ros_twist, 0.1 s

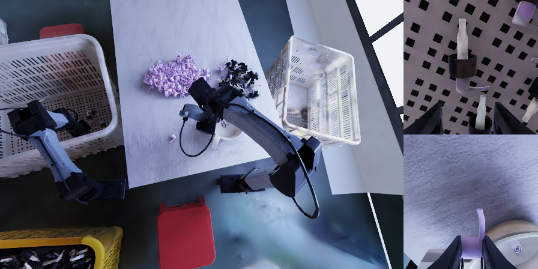R 236 -119 539, 3 6 -100, 95 -32 1, 18. L 346 569 80, 11 8 -99, 71 -71 2, 44. Camera 29 -15 1157, 26 -15 -95, -4 -99 14

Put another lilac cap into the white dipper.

right_twist: {linear: {x: 0.070, y: -0.201, z: 0.003}, angular: {x: 0.19, y: -0.10, z: 0.00}}
right_gripper: {position: 0.004}
left_twist: {linear: {x: -0.007, y: -0.005, z: 0.268}, angular: {x: 0.00, y: 0.04, z: 0.02}}
left_gripper: {position: 0.045}
